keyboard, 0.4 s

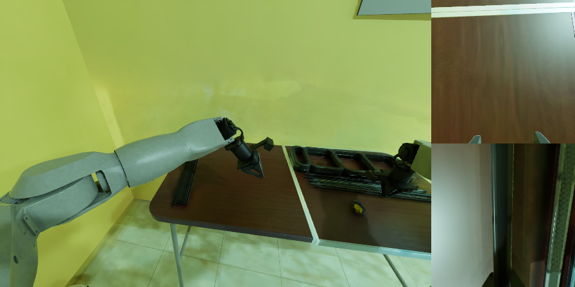R 703 560 507, 1 100 0, 22 0 98, 7. L 158 420 487, 63 77 -13, -19 -1 -98, 30. Base. Camera 583, 0 52 86, 100 1 0

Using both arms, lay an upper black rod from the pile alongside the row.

R> f7 w1 x7
